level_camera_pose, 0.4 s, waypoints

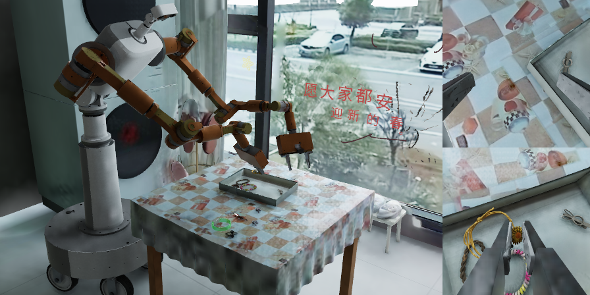R 178 807 1903, 45 84 30, 56 -1 -83, 9. L 352 786 1903, 17 85 -50, -95 0 -32, 84. Camera 881, 0 34 94, 100 0 0
R545702726545584530556499417009 L588697726517585450405500468084

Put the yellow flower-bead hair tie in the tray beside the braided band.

R544703728544585529555500416003
